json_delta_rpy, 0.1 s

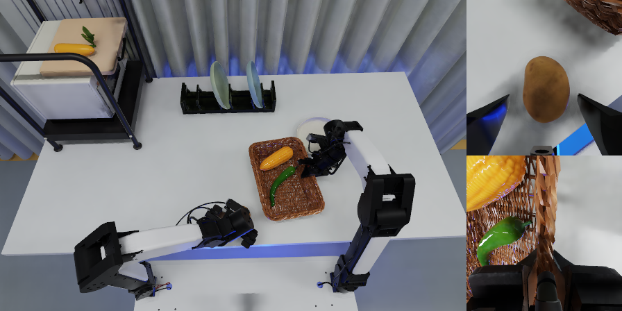R 322 -217 88, -9 45 -89, 12 -88 -46, 9. L 179 21 53, 47 -24 -85, -56 -83 -7, 87. Camera -102 19 947, 51 1 -86, -2 -100 -2

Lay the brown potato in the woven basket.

{"right": {"grip": 0.00}, "left": {"position": {"x": 1.9, "y": -0.7, "z": -3.6}, "grip": 0.99}}
